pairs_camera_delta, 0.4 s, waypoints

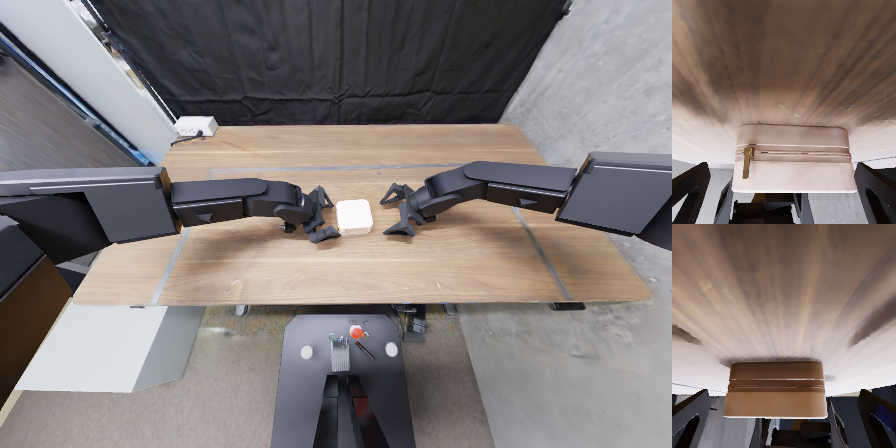R 144 -21 547, -67 35 66, -3 87 -49, 100. L -8 -11 541, 66 25 70, -20 -85 49, 99. Base. Camera 507, 0 -50 -87

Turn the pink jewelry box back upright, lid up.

R: position x=-1 y=+0 z=+0 grip=-1 | L: position x=-2 y=-2 z=+4 rotation rx=+0.0 ry=-0.5 rz=-0.2 grip=+1 | base forward=+0 left=+0 turn_left=+0.0
